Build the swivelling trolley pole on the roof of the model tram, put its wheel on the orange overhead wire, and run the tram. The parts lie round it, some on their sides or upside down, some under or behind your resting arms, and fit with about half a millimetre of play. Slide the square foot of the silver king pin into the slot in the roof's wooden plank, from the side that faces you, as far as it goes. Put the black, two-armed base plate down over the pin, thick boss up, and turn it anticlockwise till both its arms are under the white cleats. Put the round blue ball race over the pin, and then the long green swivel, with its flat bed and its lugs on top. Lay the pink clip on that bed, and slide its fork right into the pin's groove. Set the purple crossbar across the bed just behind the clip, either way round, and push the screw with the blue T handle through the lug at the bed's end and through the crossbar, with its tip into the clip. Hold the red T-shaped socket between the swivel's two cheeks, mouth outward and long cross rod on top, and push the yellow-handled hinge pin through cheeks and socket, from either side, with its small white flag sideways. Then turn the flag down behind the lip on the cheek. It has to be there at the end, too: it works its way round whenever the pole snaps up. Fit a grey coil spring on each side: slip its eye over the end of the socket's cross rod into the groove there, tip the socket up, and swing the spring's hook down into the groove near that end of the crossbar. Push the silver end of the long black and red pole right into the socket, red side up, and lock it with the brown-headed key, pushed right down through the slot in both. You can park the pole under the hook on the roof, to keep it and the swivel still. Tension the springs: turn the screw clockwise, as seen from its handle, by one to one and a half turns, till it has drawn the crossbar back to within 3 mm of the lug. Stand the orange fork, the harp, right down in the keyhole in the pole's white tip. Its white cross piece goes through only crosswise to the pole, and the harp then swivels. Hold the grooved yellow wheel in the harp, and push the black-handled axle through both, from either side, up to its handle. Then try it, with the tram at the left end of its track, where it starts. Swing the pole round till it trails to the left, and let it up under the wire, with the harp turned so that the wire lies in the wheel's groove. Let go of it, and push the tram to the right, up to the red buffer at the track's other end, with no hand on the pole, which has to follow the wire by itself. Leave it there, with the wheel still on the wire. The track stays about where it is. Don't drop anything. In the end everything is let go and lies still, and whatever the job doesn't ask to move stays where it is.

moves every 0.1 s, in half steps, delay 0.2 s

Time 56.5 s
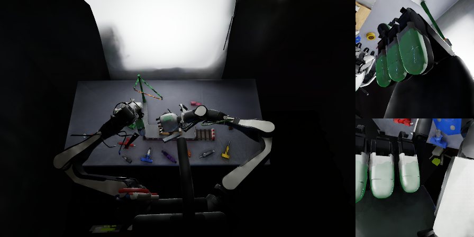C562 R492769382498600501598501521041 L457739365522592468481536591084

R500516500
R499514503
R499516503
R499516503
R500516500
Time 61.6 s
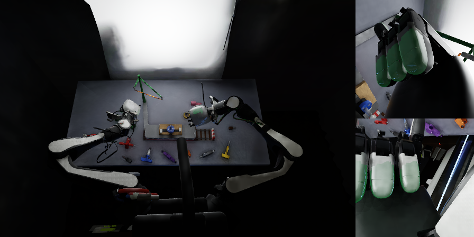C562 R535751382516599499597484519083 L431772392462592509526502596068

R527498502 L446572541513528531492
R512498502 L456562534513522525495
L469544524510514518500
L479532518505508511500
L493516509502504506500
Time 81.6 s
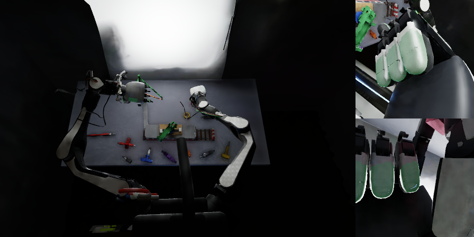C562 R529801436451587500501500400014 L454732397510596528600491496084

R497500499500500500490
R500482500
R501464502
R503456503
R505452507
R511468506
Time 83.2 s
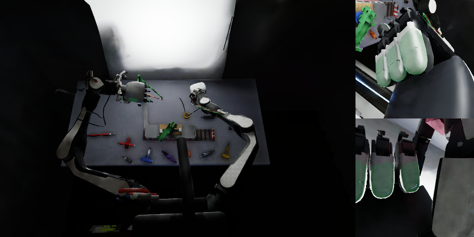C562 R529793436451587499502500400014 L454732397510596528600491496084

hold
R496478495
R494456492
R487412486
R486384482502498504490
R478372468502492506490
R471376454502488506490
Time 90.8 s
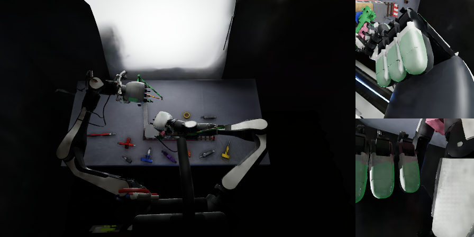C562 R483772370470587462578500438014 L454732397510596528600491496084

R516500517
R513500516
R513500514
R511500515
R511500515
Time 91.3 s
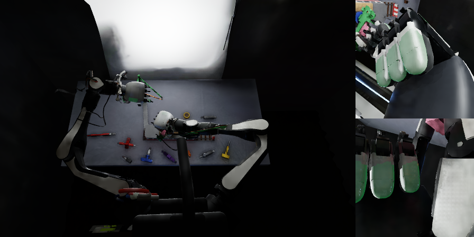C562 R484772370469587461579500438014 L454732397510596528600491496084

R510500513
R510500513
R510500513
R509500511
R508500509
R507500510
R506502508
R506502508
R505502507
R501500502
R497500497
R493500494
R492506492
R493512490
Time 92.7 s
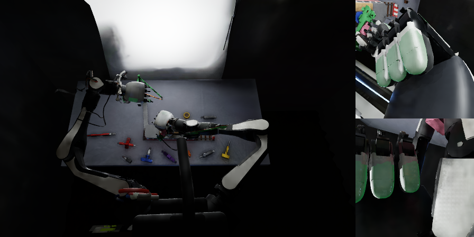C562 R484772371469587462578500437014 L454732397510596528600491496084

R494510492
R496510491
R496510491
R498510490
R499510492
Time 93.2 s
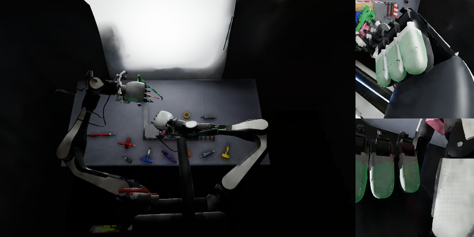C562 R484772371469588464578501437014 L454732397510596528600491496084

R497508493
R497508493
R497508493
R501506497
R503504501
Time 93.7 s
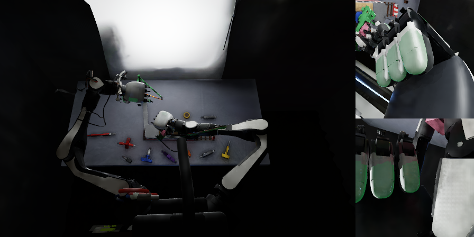C562 R484772371469588464578502437014 L454732397510596528600491496084

R503504503
R507504506
R508502508
R511504511
R512504512
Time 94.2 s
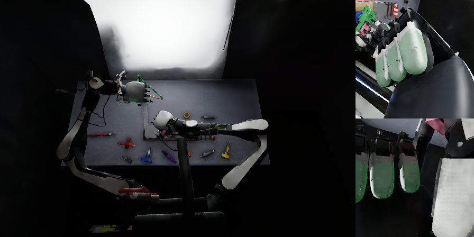C562 R484772371469587462579501438014 L454732397510596528600491496084

R513504516
R516504517
R514504518
R514504518
R514506518503506497490
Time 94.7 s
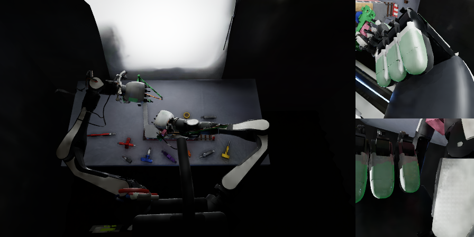C562 R484772371469587461579501439014 L454732397510596528600491496084

R514504518503506497490
R514504518503504497490
R514506518503504497490
R514506518503506497490
R514504518503506497490
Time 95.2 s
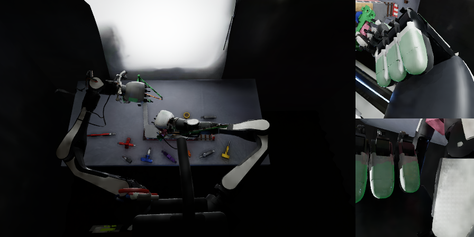C562 R484772371469586460579501439014 L454732397510596528600491496084

R513504516503504497490
R514504518503504497490
R509506511503504497490
R505506507503504497490
R502506504
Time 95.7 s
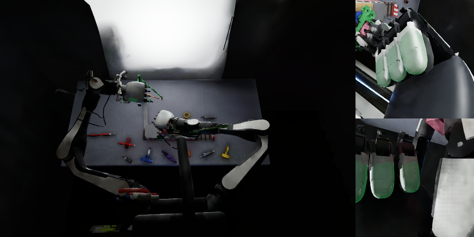C562 R484772371468586460579501439014 L454732397510596528600491496084

R501506502
R499508498500500496490
R496510495
R495510493
R497510493
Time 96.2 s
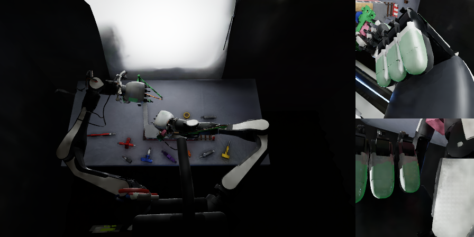C562 R484772371469587461579501439014 L454732397510596528600491496084

R498510494
R498510494
R498510494
R498510494
R498510494
R498510494
R498510494
R502506499
R503502503
R505500507
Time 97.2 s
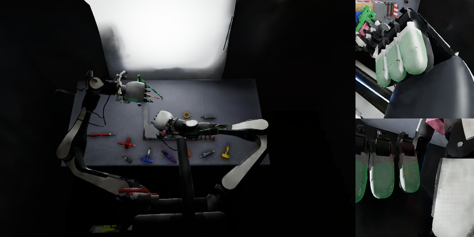C562 R484772371469587462579501438014 L454732397510596528600491496084

R506500508
R509498511
R511500515
R512500517
R515500520
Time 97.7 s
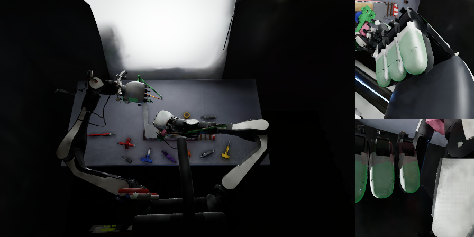C562 R484772371470587460579500439014 L454732397510596528600491496084

R516500522
R516500522504504498490
R500500500500500500490
hold
hold
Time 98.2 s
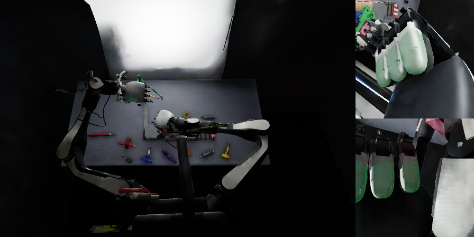C562 R484772371469586459580500440014 L454732397510596528600491496084

hold
R499504498
R498508494501502497490
R496512491502500495490
R496512491
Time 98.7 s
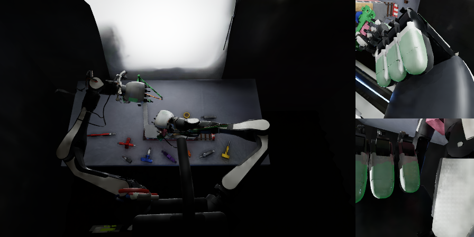C562 R484772371469586459580500440014 L454732397510596528600491496084

R496510491
R497510493
R499508492
R499508492
R499508492
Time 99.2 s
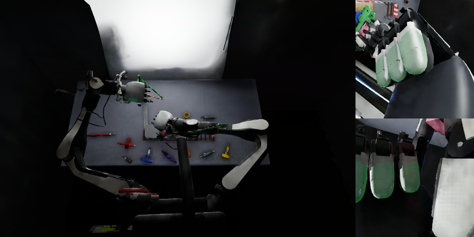C562 R484772371471587461580500440014 L454732397510596528600491496084

R499508494
R499508492
R499508492
R501506497
R503504503
R505504507
R508504508
R509504511
R512504512
R513504514
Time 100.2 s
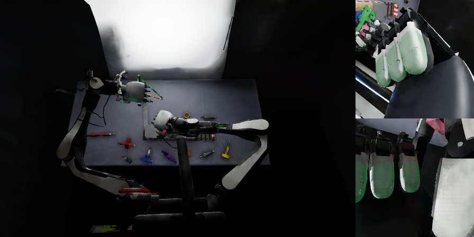C562 R484772371471587460580499441014 L454732397510596528600491496084

R514504518
R518506521
R515506520
R515506520503506497490
R515506520503506497490
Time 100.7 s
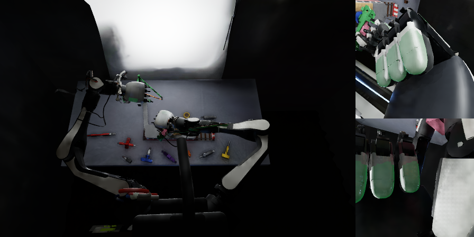C562 R484772371470586458581499442014 L454732397510596528600491496084

R517506519503504497490
R517506519505504496490
R515506520503506497490
R515506520505504496490
R517506519505504496490
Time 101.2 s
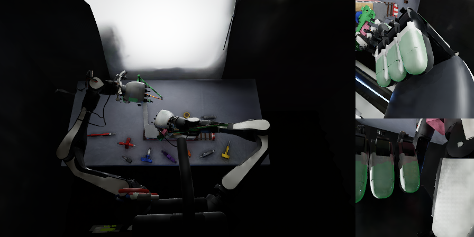C562 R484772371470585458581500442014 L454732397510596528600491496084

R517506519505504496490
R512506512504504494490
R508506508502502495490
R504506505
R503506503
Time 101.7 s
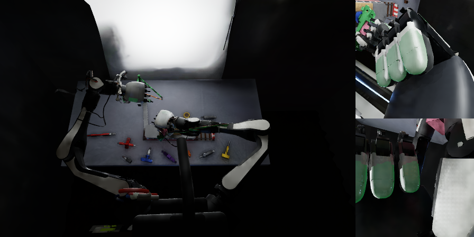C562 R484772371470585458581500441014 L454732397510596528600491496084

R500508500
R498508494500498496490
R498508494
R498508494
R498506496
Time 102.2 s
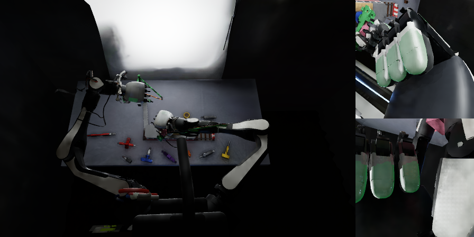C562 R484772371471586459581499441014 L454732397510596528600491496084

R498506496
R498506496
R498506496
R498506496
R498506496
R498506496
R501504497
R503502501
R503500501
R503498501
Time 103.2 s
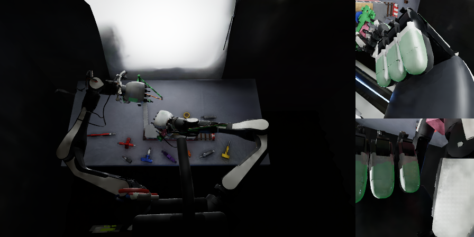C562 R484772371472587459581498442014 L454732397510596528600491496084

hold
hold
R500500500500502500520
R500500500500502500520
R500500500502500499516
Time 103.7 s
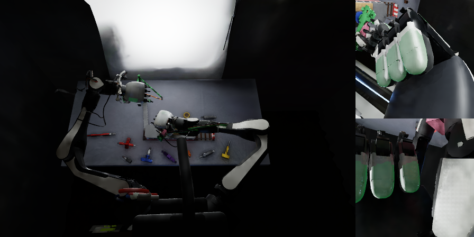C562 R484772371472586458581498441014 L454732397510596528600491496084

R493500488497498503509
R488498483495498504507
R482496479496496506505
R485496485495496504505
R491498489499496503505
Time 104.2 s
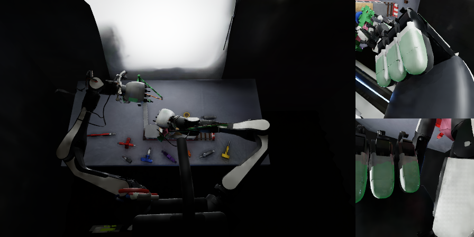C562 R487773374473588462579497439023 L454732397510596528600491496084

R492494492
R497492499
R499492498
R499494498
R499496498
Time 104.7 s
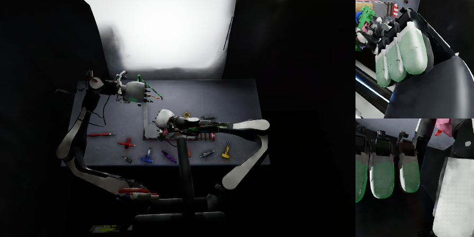C562 R486772372473588460580498440024 L454732397510596528600491496084

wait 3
R494498496
R490500491
R488500488
R492502491
R491502489
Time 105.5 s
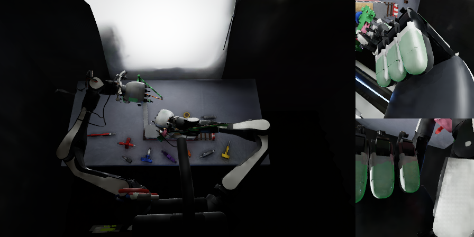C562 R486771372472587460579498439024 L454732397510596528600491496084

R492502491
R493500494500498500493
R496500495500498500493
hold
hold
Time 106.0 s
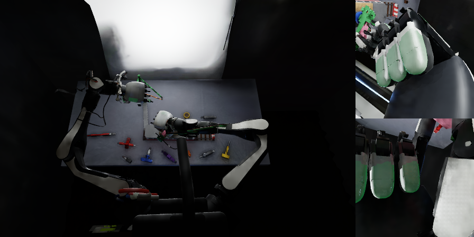C562 R484771370472588460580498440024 L454732397510596528600491496085

hold
hold
hold
R499500498500500500480
R500500500500500500480
R500500500500500500489
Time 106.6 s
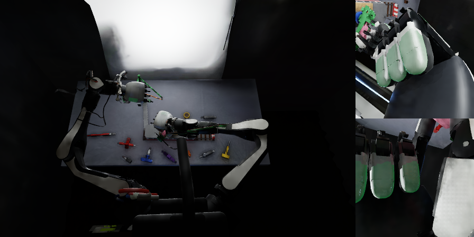C562 R484771370473588460580498440018 L454732397510596528600491496085

R500500500500500500490
R501500502500500500490
R500500500
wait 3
R503500503499500503490
R508502503499500507490
R511500506499500507490
R515502511
R514500513
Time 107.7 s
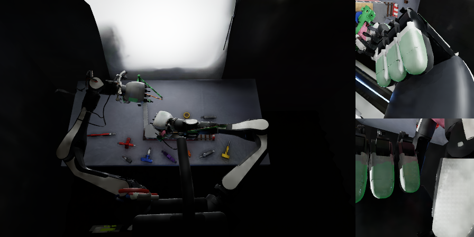C562 R483771369470586459580500441014 L454732397510596528600491496085

R511500511
R509500511
R510500513
R509500511
R508500508
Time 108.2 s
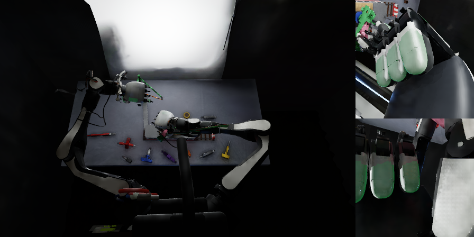C562 R485771370470586459581501442014 L454732397510596528600491496085

R505500507
R505500507
R504500505
R504500505
R504500505
R503500503
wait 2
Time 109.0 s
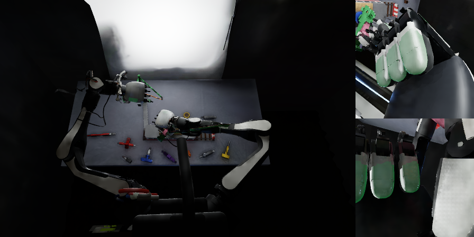C562 R485771371469586459581501441014 L454732397510596528600491496085

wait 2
R500500500500500500515
R500500500500500500515
R500500500500500500511
R500500500500500500507
R500500500500500500505
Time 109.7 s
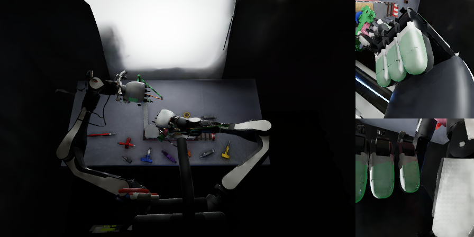C562 R486771371469586459581501441017 L454732397510596528600491496085

R500500500500500500505
R500500500500500500505
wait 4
R499472498503502503500
R498444496507504506500
R503442486517488510507
R507456471523470512507
R517480462522458510510
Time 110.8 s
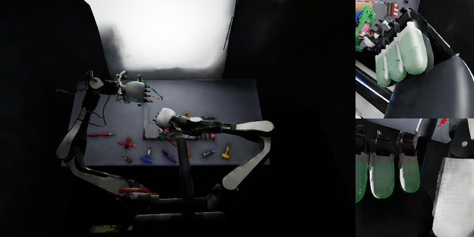C562 R486765372467587462580504440019 L454732397510596528600491496085

R518494462521454508509
R519498463518454506511
R520500465518450501509
R522506469527446497510
R518510466523446497508
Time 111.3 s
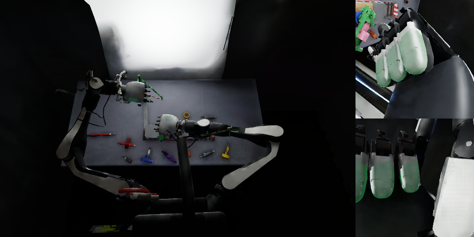C562 R488761363472590467594519473026 L454732397510596528600491496085

R515522463519450494508
R512532462518448492507
R511548459518448492508
R508560457518448492507
R508572453517448493506
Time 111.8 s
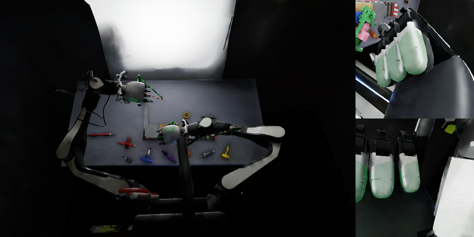C562 R492765355489597477597516519032 L454732397510596528600491496085

R508576453515446494505
R507580451514448496505
R507580451515448500500
R506568454511454500500
R505558461508462499500
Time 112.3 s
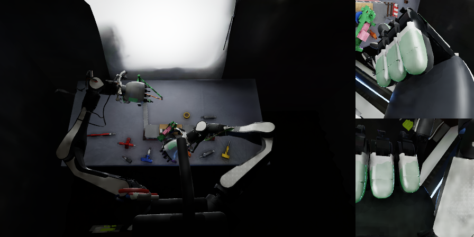C562 R495782347499600493580505560034 L454732397510596528600491496085

R500540474506474499500
R498526481504482500500
R497512488501490502500
R497504493
R498502494
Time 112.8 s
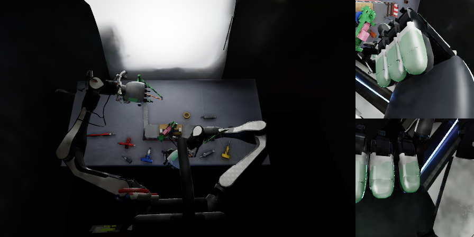C562 R497792341500600501564499577035 L454732397510596528600491496085

R498502494
R498502494
R498500496
hold
hold
hold
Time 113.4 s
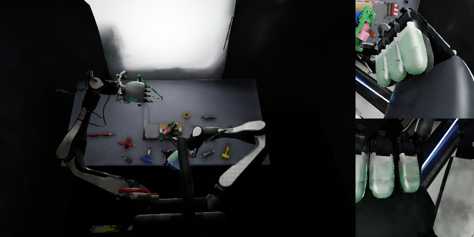C562 R497793340500600501562500578035 L454732397510596528600491496085

R500506500500502500493
R500512500500502500493
R499516498
R500518500
R500518500499502498500
R500516500
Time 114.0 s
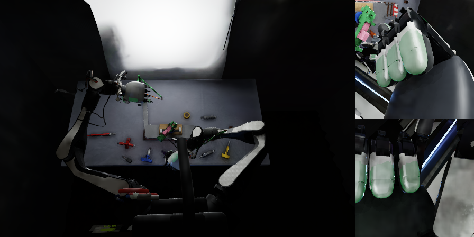C562 R497795340500600501562500578033 L454732397510596528600491496085

R498514501
R498514501
R500516500
R500516500
R499516498
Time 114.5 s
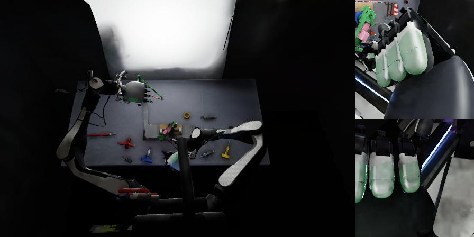C562 R497798340500600500563500578033 L454732397510596528600491496085

R500516500
R500510500
R500500500
hold
hold
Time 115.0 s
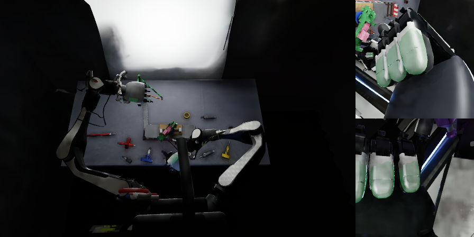C562 R497800340500600499563501577033 L454732397510596528600491496085

hold
R499504503500500500487
R499508503500500500487
R499506498500500500473
R498504494498500501479
R496502491498500501490
R497502493498498501490
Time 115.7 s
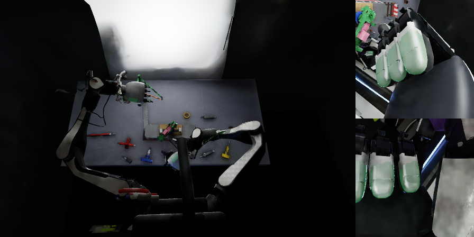C562 R497801341501600500564499577014 L454732397510596528600491496085

R497502493498498501490
R497484493
R499468492
R501458497
R501454502
R506470508
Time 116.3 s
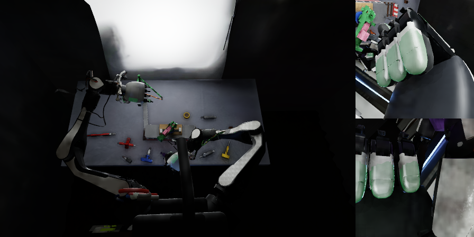C562 R496799339500600499563500578013 L454732397510596528600491496085

R505486507
R507496506
R504496505
R503496503
R505498502
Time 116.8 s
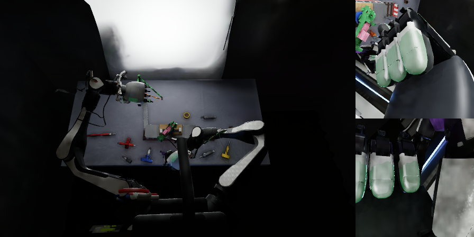C562 R496794340500600499563501578013 L454732397510596528600491496085

R503498503
hold
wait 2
R499476503
R498452505
R495412513
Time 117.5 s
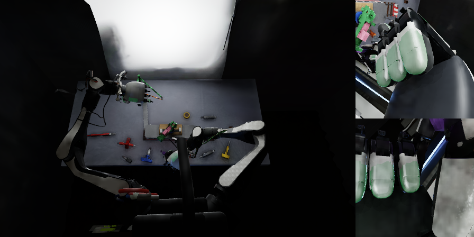C562 R497793340501600499563500578013 L454732397510596528600491496085

R494384518503502501491
R492366523506502504491
R493362525506500504491
R478398560506504504491
R460432593509508505491
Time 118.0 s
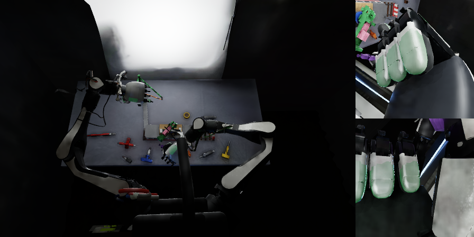C562 R495770342501600498564501577013 L454732397510596528600491496085

R459492598507510501491
R462530573504506500491
R475544537
R482538519
R490520507
